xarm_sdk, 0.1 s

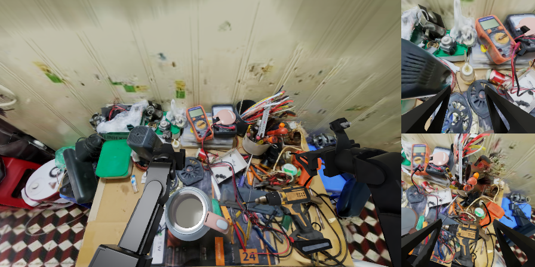R 411 -317 280, 55 16 -82, 26 -96 -1, 99. L 476 132 152, 70 -4 -71, -6 -100 0, 64. Base. Camera 219 27 730, 50 0 -86, -1 -100 0
right.set_servo_cartesian([410.7, -316.7, 279.8, -179.3, -35.2, 14.8])
right.set_gripper_position(845)
left.set_servo_cartesian([475.7, 132.2, 152.0, -179.8, -44.6, -3.5])
left.set_gripper_position(542)
base.move(0.0, 0.0, 0.0)

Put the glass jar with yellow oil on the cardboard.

right.set_servo_cartesian([410.9, -316.5, 279.9, -179.3, -35.2, 14.9])
left.set_servo_cartesian([479.6, 132.3, 147.8, -179.9, -44.6, -3.5])
left.set_gripper_position(554)
base.move(-0.2, 0.0, 0.0)
